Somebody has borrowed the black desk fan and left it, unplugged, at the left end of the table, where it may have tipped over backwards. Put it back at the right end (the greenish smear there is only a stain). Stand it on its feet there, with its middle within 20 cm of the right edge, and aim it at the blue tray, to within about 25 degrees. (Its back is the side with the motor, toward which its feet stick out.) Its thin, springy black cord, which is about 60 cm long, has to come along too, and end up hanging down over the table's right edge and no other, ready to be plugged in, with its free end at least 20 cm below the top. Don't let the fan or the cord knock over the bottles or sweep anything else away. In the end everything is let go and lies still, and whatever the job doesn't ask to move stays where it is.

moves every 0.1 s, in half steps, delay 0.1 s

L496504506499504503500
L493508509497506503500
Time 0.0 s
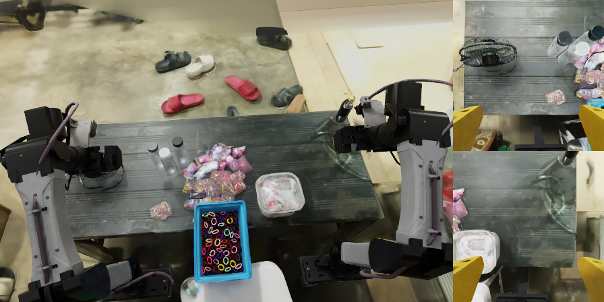C559 R588658354495590544600502507094 L413656341498588548600498506094

L484520524491516510500
L475528534489526515500
L465532542485536521500
L460528546486542525500
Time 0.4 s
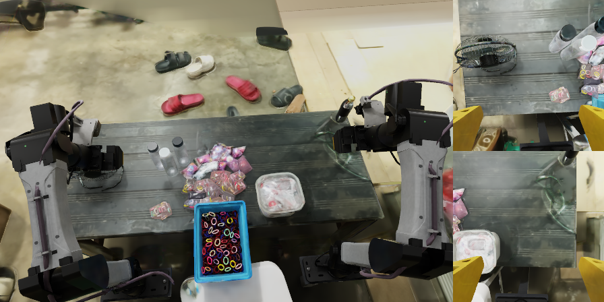C559 R588658354495590544600502507094 L411663344500592539600501497094

L458520547490546528500
L458514545492548529500
L459510542495548530500
L459508542495550530500
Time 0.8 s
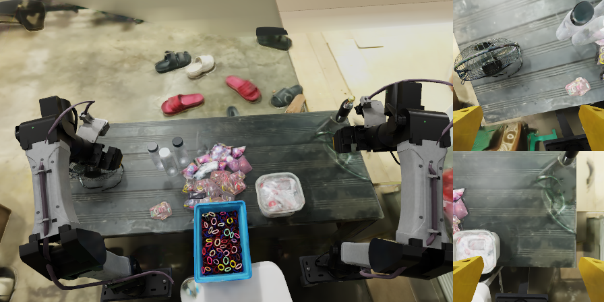C559 R588658354495590544600502507094 L407669349498595530597508478094

L458508541494550528500
L460508540492550529500
L461508537492550529500
L463506536492550529500
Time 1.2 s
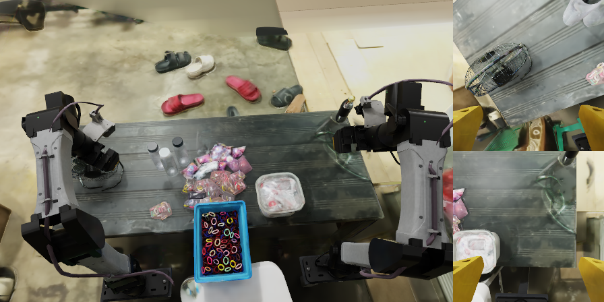C559 R588658354495590544600502507094 L402675354494597522588515455094

L466504538492550529500
L466504538492550529500
L467502537490550530500
L471502535490550528500
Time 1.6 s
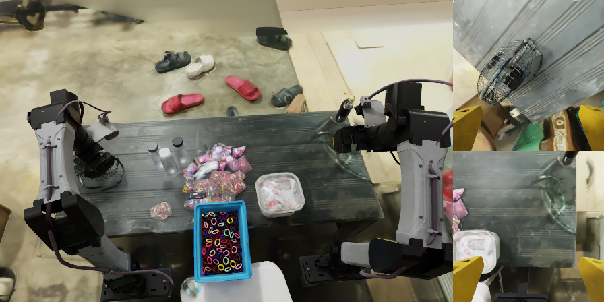C559 R588658354495590544600502507094 L396679357487598515572520434094

L476500536490552528500
L478500537490552528500
L478498537488552529500
L478498537487552527500
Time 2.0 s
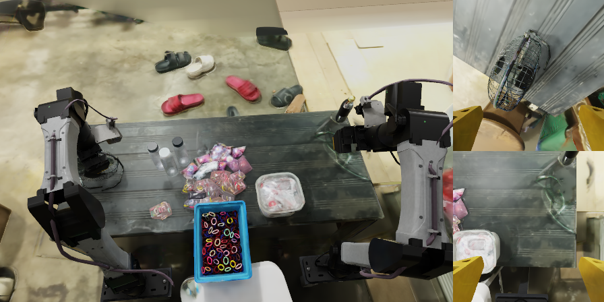C559 R588658354495590544600502507094 L393682360480598510555520419094

L478498537487550527500
L481498533487546527500
L487494531492538523500
L488492529496530517500
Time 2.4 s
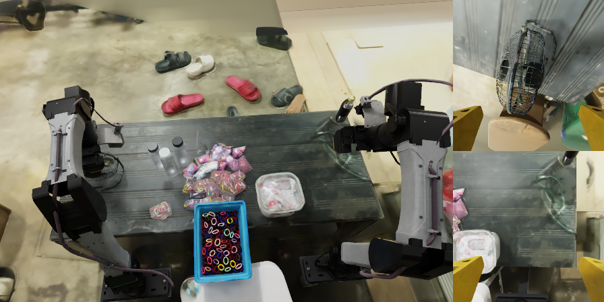C559 R588658354495590544600502507094 L391685363471596506532515407094

L487494527497524514500
L488498524499522513500
L491502525499520513500
L495504519497518510500
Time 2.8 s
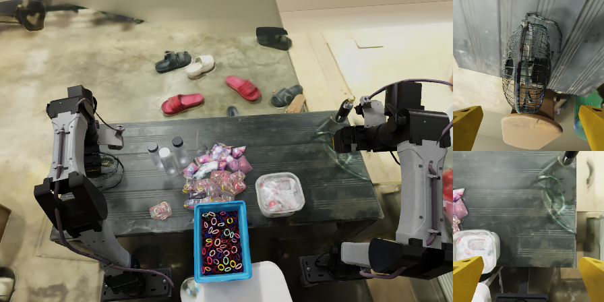C559 R588658354495590544600502507094 L389686365467594507524516404094

L498506512494514507500
L499508509495510504500
L501506508497508503500
L502504510499508503500
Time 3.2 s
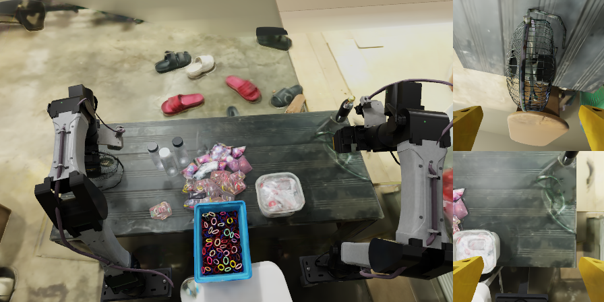C559 R588658354495590544600502507094 L388686365465593507519515403094

L504504509499506503500
L503504507499506503500
L502504506
L501504504
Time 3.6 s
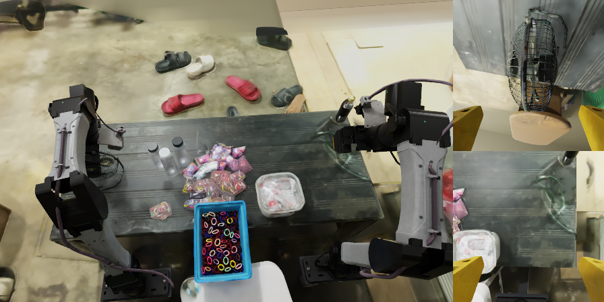C559 R588658354495590544600502507094 L388686366464593508517515403094

L501504502
hold
hold
hold
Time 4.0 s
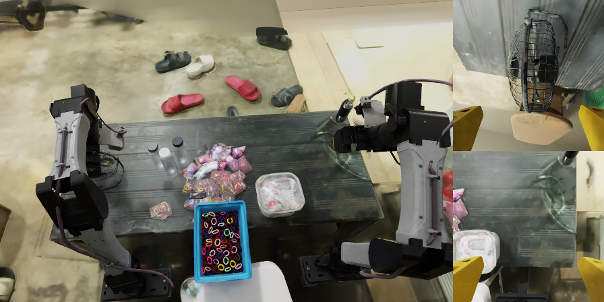C559 R588658354495590544600502507094 L388686366464593508516515402094

hold
L496506501501498497500
L494512500
L484528498499496492500
L475542493499494487500
L474550495500494489500
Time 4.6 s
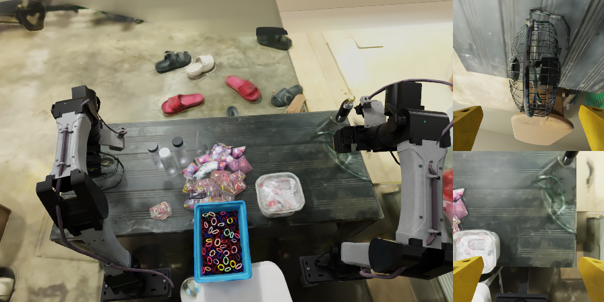C559 R588658354495590544600502507094 L387689367464593508516515402094

L475546493500496489500
L483538496499498492500
L490524496499498492500
L490520497500498494500
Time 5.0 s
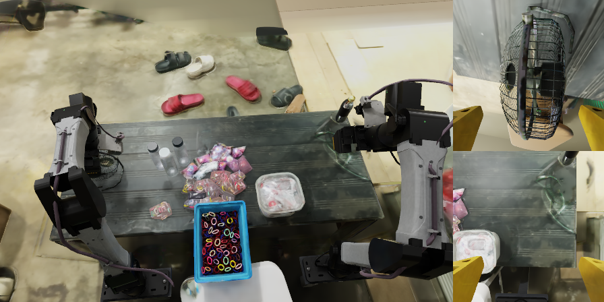C559 R588658354495590544600502507094 L384696367466594507518514403094

L490518497502498495500
L488520498
L490520496
L488516496
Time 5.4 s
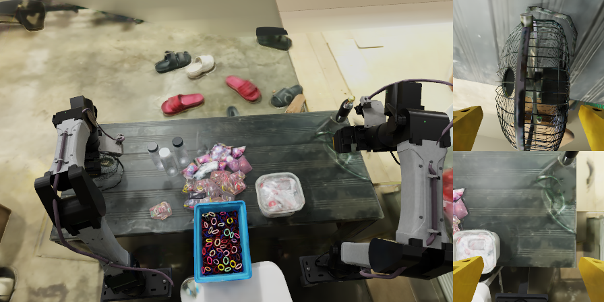C559 R588658354495590544600502507094 L383699367467594507518514403094

L488518496
L490514496
L491510495
L494504496
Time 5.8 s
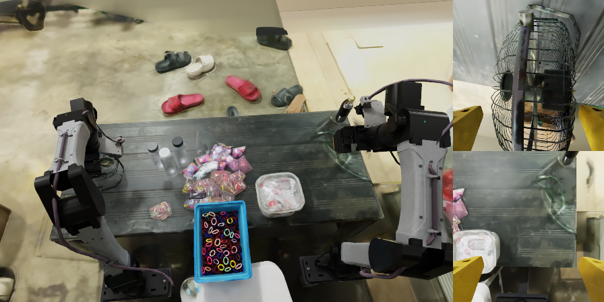C559 R588658354495590544600502507094 L383701367467594507518514403094

L494502496
L494502496
L494502496
L495502498
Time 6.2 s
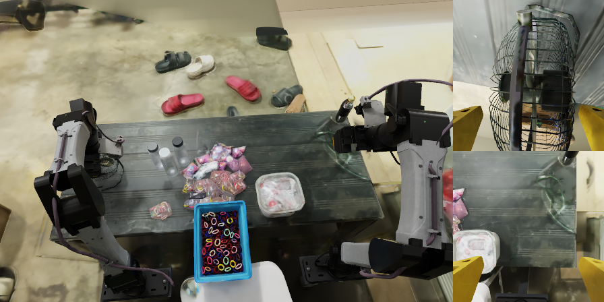C559 R588658354495590544600502507094 L382701367467594507518514403094

hold
hold
hold
hold
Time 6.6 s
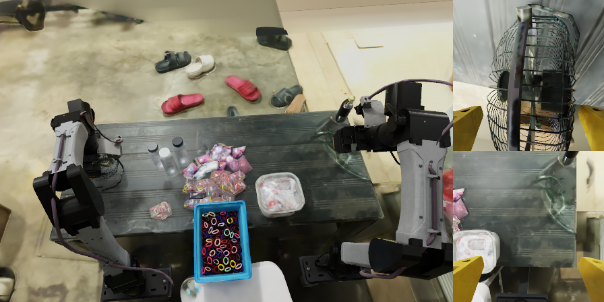C559 R588658354495590544600502507094 L382702367469595507519514403094

hold
L498498501500500500460
L500498500500500500460
L499498503500500500460
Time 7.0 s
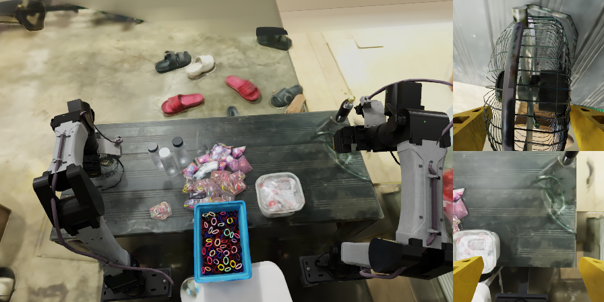C559 R588658354495590544600502507094 L382702367469595507519514403075

L498498501500500500460
L498492501500500500460
L498486501
L499472503
L499456503
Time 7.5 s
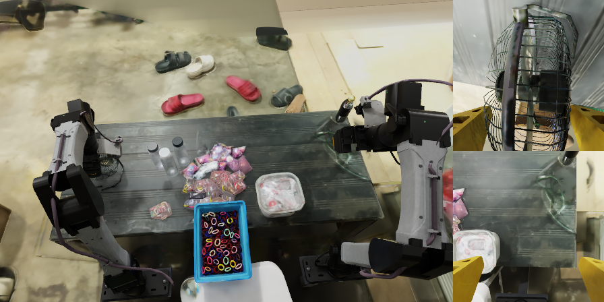C559 R588658354495590544600502507094 L382702367469595507519513403075

L498432505
L495408509508500503490
L491386516512500508490
L488374518515498511490
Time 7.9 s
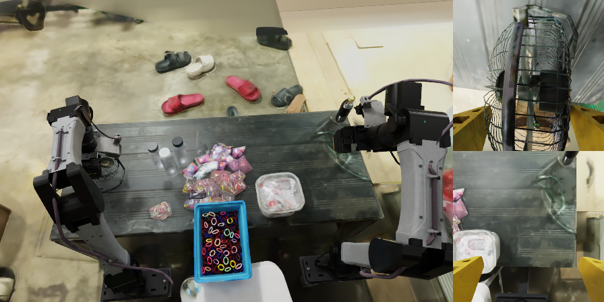C559 R588658354495590544600502507094 L384697365474596501520506402075

L487402516515498511490
L488434513513498510490
L490458506510498509490
L493464503507498508490
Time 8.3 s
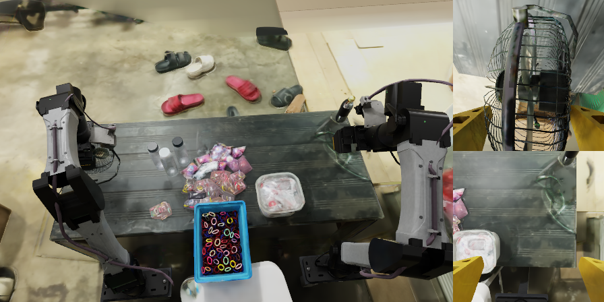C559 R588658354495590544600502507094 L383688367473596504519510402075

L492462501508498510490
L492460501508498510490
L492462501508498510490
L492468501507498508490
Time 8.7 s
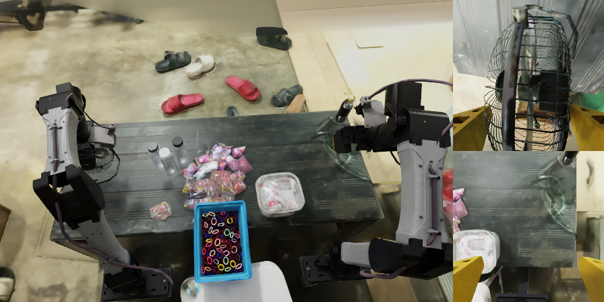C559 R588658354495590544600502507094 L383687367472596505519510402075

L495476498505498507490
L497480497504500505490
L499484498
L501484497
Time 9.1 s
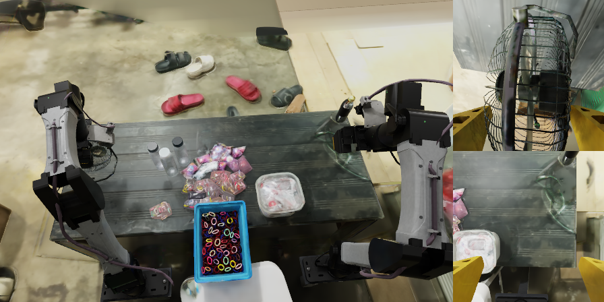C559 R588658354495590544600502507094 L382685367470595505519512403075

L502486499
L502488499
L502494499
hold
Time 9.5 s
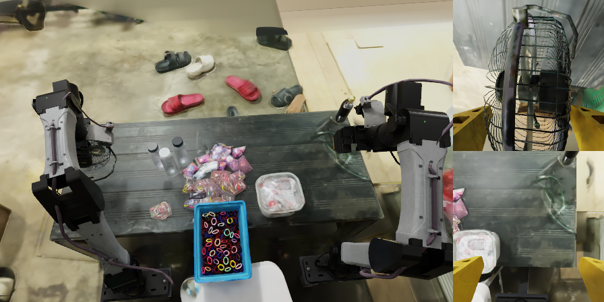C559 R588658354495590544600502507094 L382683367469595507519514403075

hold
hold
R502498506502500499500 L504492509503498497490
R504498511505498496500 L509484516505496496490
R509496522511498491500 L523482542516490491490
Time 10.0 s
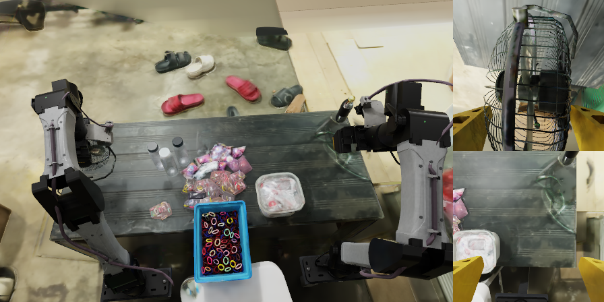C559 R588658354495589544600502507094 L382681367469595508520514403075

R513494533516496487500 L536496568522484485490
R511494522511496489500 L537518560514488481490
R514488524514496486500 L551538568514486475490
R516484535521494483500 L557544572515484472490
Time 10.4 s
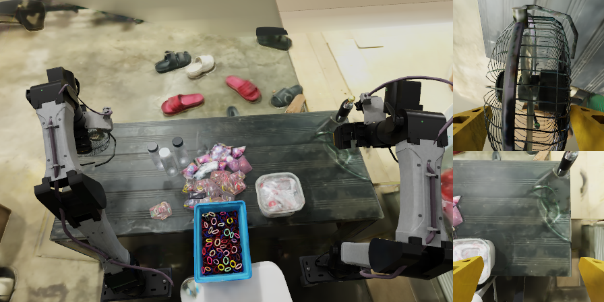C559 R590658359498587550600498508094 L385673374469593519526528408075

R515486533519494482500 L554540569516484474490
R513486527518494480500 L563536576519482471490
R513480532523492478500 L567534581521480468490
R510482524520492481500 L560534575519482471490
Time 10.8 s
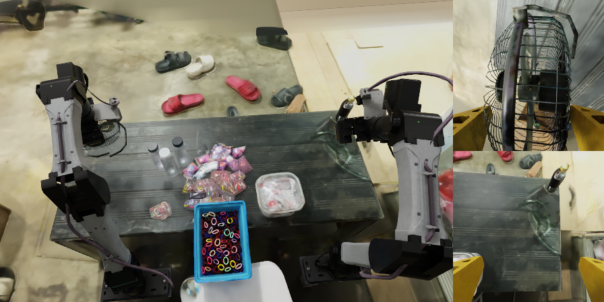C559 R593656366504581559599489509094 L391674382475593526537534413075

R506482521520492479500 L567538576519482467490
R506480526523492478500 L573538579518480465490
R504480520520492479500 L568536572517482467490
R504482516518492480500 L577538573516482464490
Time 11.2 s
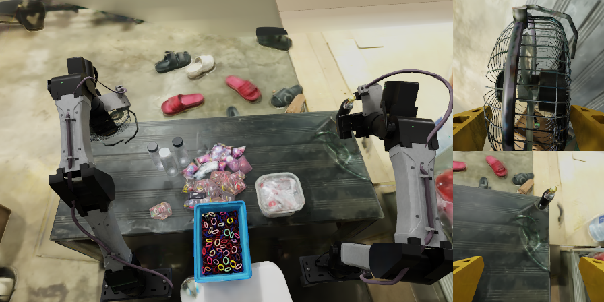C559 R594655371509572568597478510094 L399674391481592535549540423075

R502480521521492477500 L581536573517480461490
R500480517520492479500 L573536568516482464490
R499482513519492477500 L581536569514482460490
R497480514523492476500 L587534566513480458490
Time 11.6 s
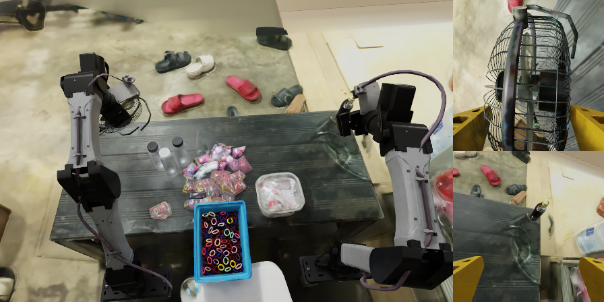C559 R595653376513564576594468510094 L407674399488589544561541433075

R496482510518492480500 L577536564510484461490
R494484507517492478500 L586536563511484459490
R493484509521492477500 L592532562513482456490
R491486506520492479500 L581530556510484460490
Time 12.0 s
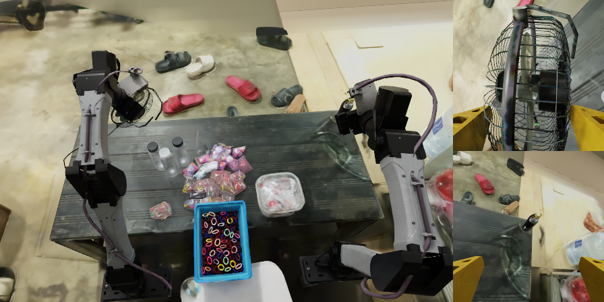C559 R595652379516552584590457510094 L418673408495585553575538446075

R490486502519492477500 L591538550504484457490
R486486503521492477500 L597540554505482455490
R487488501517492478500 L585534550505484459490
R486490497517492478500 L592528547506484457490
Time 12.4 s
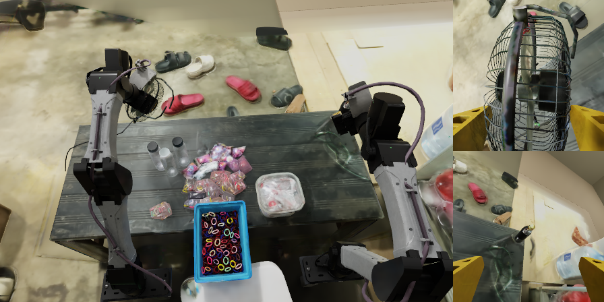C559 R593651381517542589585448508094 L427674413501582557584530455075

R481488497521492477500 L598526547505482453490
R483488494518492480500 L587526545505484459490
R481492490515492479500 L596524541504484455490
R477490492519492477500 L602520539505484455490
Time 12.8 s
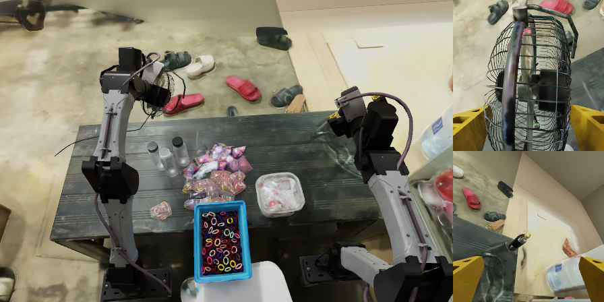C559 R591651381517531594579438506094 L438673418508578562593517467075

R477492492518492480500 L592518536505486459490
R478494487517492478500 L598516530503486458490
R475492486519492477500 L602520524499486455490
R475492486518492480500 L592518525501486459490
